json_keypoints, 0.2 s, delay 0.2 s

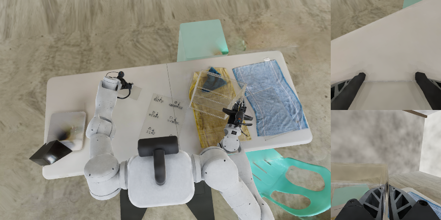R 336 -437 307, 90 -43 3, -43 -90 2, 3. L 627 198 11, 49 -24 -84, -45 -89 0, 82. Camera -31 -19 1291, 32 -2 -95, -9 -100 -1
{"right": {"points": [227.2, -385.9, 303.0, 340.6, -426.7, 307.0, 330.9, -447.3, 307.3]}, "left": {"points": [568.3, 227.4, 111.7, 603.6, 152.4, 10.9, 649.9, 243.5, 11.2]}}

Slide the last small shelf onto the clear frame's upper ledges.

{"right": {"points": [227.1, -386.2, 302.8, 340.0, -428.0, 307.1, 331.5, -446.1, 307.4]}, "left": {"points": [543.1, 237.9, 113.5, 576.7, 167.7, 8.9, 617.8, 261.2, 9.2]}}
